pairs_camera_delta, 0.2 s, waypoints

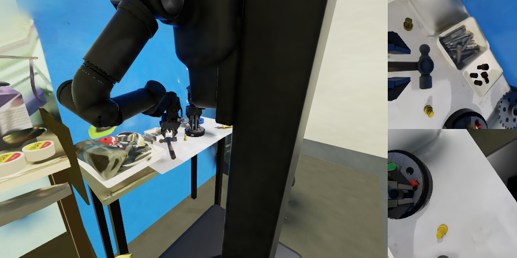R -1 -14 1011, -1 94 35, -95 11 -30, 14. L -123 25 865, -17 64 74, 97 -3 25, 35. Camera 393, 0 -94 -35

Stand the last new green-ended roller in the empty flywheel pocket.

R: position x=+0 y=+4 z=+0 rotation rx=+0.0 ry=+2.8 rz=+1.1 grip=-14 | L: position x=+0 y=+0 z=+0 grip=+1
